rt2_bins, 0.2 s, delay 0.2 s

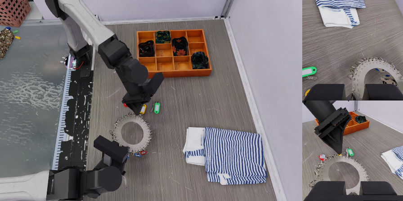R 218 -190 133, 51 75 -43, 83 -56 1, 1. L 257 -45 116, 35 -53 -78, -43 -83 37, 4. Camera 291 -361 832, 3 45 -89, 100 -7 0

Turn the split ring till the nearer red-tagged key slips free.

0 131 114 124 129 128 128 255 131 114 123 128 128 128 255
